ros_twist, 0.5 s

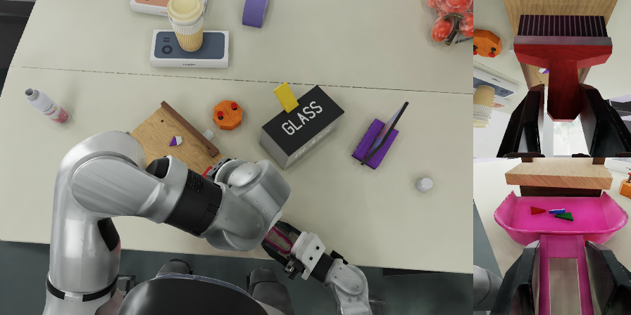R 184 -59 40, 42 90 -12, 91 -42 -1, 34. L 228 38 178, 28 41 -87, -84 55 -2, 24. Camera 70 -22 728, 34 6 -94, 16 -99 0

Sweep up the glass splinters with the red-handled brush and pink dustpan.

right_twist: {linear: {x: 0.000, y: 0.000, z: 0.000}, angular: {x: 0.00, y: 0.00, z: 0.00}}
right_gripper: {position: 0.000}
left_twist: {linear: {x: 0.120, y: 0.157, z: 0.016}, angular: {x: 0.00, y: -0.01, z: -0.01}}
left_gripper: {position: 0.000}
